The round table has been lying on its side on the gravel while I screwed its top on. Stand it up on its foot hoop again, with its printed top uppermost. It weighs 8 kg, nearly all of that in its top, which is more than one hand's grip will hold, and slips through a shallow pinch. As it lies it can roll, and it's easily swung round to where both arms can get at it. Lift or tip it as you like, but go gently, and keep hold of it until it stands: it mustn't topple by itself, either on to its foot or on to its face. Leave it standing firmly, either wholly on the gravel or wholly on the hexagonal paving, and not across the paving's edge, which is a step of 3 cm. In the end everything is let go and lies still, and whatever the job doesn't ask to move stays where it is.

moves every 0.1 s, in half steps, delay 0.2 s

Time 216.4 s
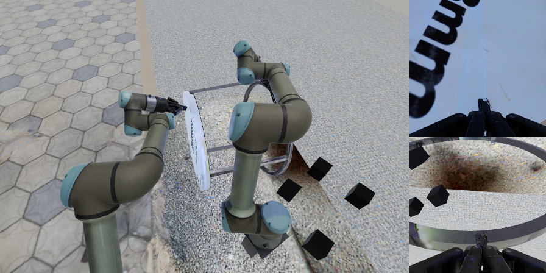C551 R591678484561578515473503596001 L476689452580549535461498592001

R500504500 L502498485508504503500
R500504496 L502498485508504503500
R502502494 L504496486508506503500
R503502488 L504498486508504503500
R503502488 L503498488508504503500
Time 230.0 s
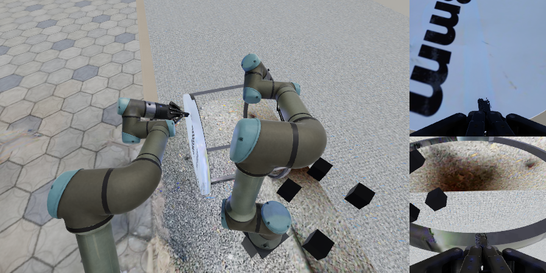C551 R594678464559577526473488596001 L479686438583546531476479595001

R504502498 L502506504
R504504498 L503506502
R504504498 L503504502
R504504498 L503504502
R504504498 L503504502
R504504498 L503504502
R504504498 L502504501
R504504498 L502504501
R504504498 L503504502
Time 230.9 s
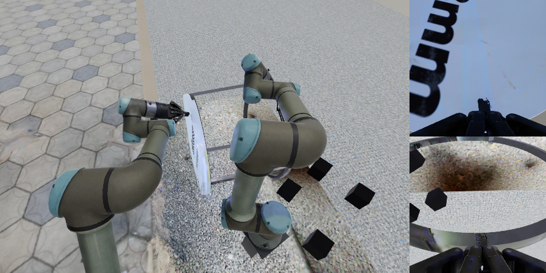C551 R594678464559577526473488596001 L480686439583546532475479595001

R504504498 L503504502
R504504498 L503504502
R504504498 L504504500
R504504498 L504504500
R505504496 L504504500
R505504496 L504504500
R505504496 L504504500
R505504496 L504504500
R504504498 L504504500
R504504498 L504504500
R505504496 L504504500
R505504496 L504504500
R505504496 L504504500
R505504496 L504504500
R504504498 L506504499
R504504498 L507504500
R505504496 L507504500
R505504496 L507502500
R504504498 L507502500
R504504498 L508502498
R504504498 L508502498
R502504497 L508502498
R505504496 L508502498
R505504496 L508502498
R504504498 L508502498
R504504498 L508502498
R504504498 L508502498
R504504498 L508502498
R504504498 L508502498
R504504498 L508502498
R504504498 L508502498
R504504498 L510502499
R504504498 L510502499
R502504497 L510502499500504500500
R502506497 L510502499
R502506497 L510502499
R504506498 L510500499
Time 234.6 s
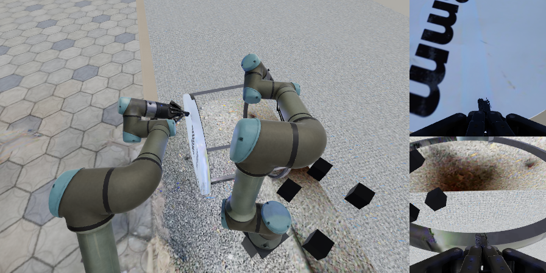C551 R594678464559577526473488596001 L480686439583547531476479595001

R504506498 L510500499
R504506498 L510500499
R502506497 L510500499
R502506497 L510500499499504497500
R504506498 L510500499
R504506498 L510500499
R502506497 L510500499
R502506497 L510500499
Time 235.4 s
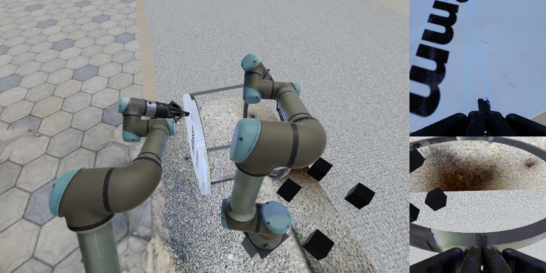C551 R594678464559577526473488596001 L480686439583546530477480595001

R502506497 L510500499
R504506498 L510500499
R504506498 L510500499
R502506497 L510500499
R502506497 L510500499
R502506497 L510500499
R504506498 L510500499
R505506496 L510500499
R505506496 L510500499
R505506496 L511500498
R505506496 L513500499
R507506497 L514498500
R508506498499500502500 L514496500
R508506498 L514498500
R509506496 L514496500
R509506496 L514496500
R509506496 L514496500
